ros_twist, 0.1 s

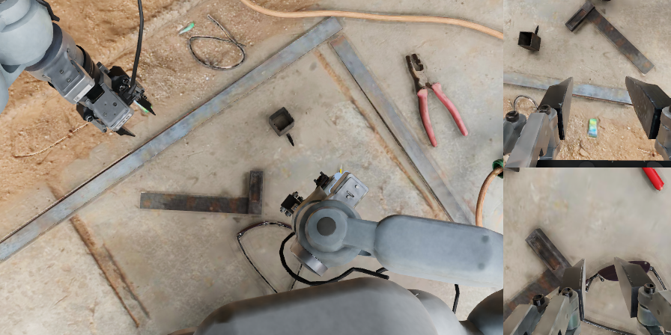R 245 -79 70, 23 8 -97, -75 -62 -23, 27. L 412 147 251, -30 -38 -87, -55 82 -17, 45. Camera 109 27 1451, 16 -3 -99, -19 -98 0

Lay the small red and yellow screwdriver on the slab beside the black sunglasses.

right_twist: {linear: {x: 0.018, y: -0.069, z: -0.002}, angular: {x: -0.39, y: -0.20, z: 0.58}}
right_gripper: {position: 0.028}
left_twist: {linear: {x: 0.000, y: 0.000, z: 0.000}, angular: {x: 0.00, y: 0.00, z: 0.00}}
left_gripper: {position: 0.046}
